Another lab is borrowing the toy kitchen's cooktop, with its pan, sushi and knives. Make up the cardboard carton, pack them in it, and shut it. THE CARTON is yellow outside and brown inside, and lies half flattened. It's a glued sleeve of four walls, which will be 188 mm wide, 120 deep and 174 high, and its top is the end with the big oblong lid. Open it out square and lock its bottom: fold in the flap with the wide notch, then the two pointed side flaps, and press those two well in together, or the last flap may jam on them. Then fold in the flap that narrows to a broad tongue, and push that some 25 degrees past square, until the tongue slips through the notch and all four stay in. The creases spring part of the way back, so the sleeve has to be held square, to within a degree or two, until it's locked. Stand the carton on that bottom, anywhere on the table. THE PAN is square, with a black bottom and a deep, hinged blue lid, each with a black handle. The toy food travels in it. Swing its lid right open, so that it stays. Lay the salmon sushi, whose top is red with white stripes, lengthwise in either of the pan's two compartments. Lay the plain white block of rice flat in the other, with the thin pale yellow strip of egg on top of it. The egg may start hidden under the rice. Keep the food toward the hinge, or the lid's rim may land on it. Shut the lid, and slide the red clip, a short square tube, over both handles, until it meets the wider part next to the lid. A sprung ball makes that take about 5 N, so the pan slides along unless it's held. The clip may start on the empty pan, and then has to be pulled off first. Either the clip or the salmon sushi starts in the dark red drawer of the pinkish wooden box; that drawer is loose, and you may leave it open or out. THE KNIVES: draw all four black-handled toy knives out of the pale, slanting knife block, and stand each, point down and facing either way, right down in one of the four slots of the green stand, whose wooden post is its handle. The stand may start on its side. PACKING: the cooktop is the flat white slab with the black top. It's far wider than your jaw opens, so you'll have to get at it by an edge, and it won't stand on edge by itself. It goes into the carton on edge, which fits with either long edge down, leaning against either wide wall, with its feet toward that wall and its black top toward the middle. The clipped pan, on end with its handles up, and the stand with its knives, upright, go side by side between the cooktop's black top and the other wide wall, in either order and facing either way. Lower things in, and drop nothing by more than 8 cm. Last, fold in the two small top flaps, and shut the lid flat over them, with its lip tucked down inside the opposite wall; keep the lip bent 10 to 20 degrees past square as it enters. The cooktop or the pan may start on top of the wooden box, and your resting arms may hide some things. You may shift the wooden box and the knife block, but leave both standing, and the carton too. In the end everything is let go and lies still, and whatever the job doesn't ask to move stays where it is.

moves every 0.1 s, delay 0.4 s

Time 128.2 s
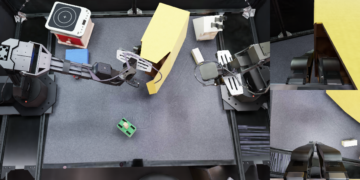C573 R567694313475597495519500402000 L508712364544541580590486458002

L503488494482489484498
L503487493482489484498
L502484493482488484498
L501483492482487483498
L502481491482488483498
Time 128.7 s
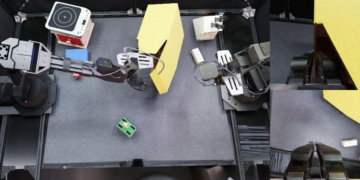C573 R567694313475597495519500402000 L508716362539554575591463480002

L501482491482488484498
L501482490482487484498
L501482490482486484498
L501483488482487485498
L501481487482487485498
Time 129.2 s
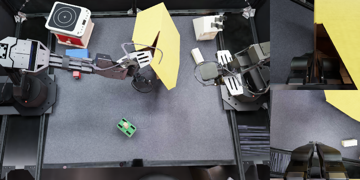C573 R567694313475597495519500402000 L507719358535566566585448508002

L500481488482486485498
L500482485482486486498
L500484483481487486498
L500487481481487487498
L500488479481487488498
